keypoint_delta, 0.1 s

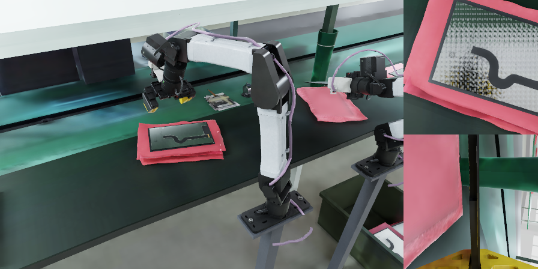R 556 543 1085, -7 40 91, -1 -91 41, 3. L -108 486 836, -22 90 38, 86 -1 51, 94. Camera 693, 0 59 81, 100 0 0

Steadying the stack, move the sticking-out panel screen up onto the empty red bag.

R501496504513496501513505498 L500500500503500503496500498
